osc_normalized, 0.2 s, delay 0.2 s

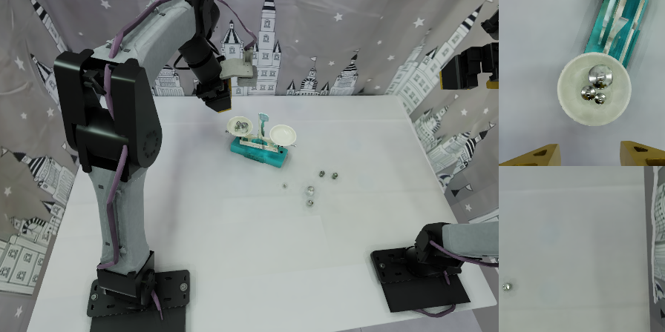R 272 -359 313, 46 -2 -89, -3 -100 0, 94. L 389 104 170, -1 -41 -91, -100 7 -2, 32. Camera -73 127 626, 51 -11 -85, -11 -99 6

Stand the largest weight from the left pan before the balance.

[0.000, 0.000, 0.000, 0.000, 0.000, 0.000, -1.00, 0.000, -0.022, -0.037, 0.003, 0.007, -0.028, 0.33]
